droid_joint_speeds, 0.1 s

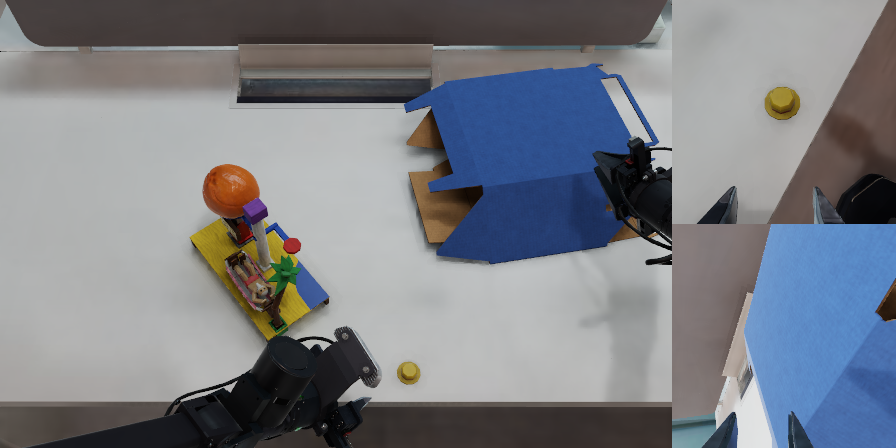R joints -16 111 74 11 -35 60, 546 -359 157, 86 35 -38, -25 -36 -90, 27. L joints -49 87 39 8 7 9, 249 -8 75, 38 -64 -66, -86 -51 0, 40. Camera -3 10 867, 53 1 -85, 1 -100 -1

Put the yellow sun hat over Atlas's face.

[-0.13, 0.21, 0.20, 0.01, 0.16, 0.47, 0.68, -0.12, 0.46, 0.38, -0.03, -0.08, -0.08, 0.54]
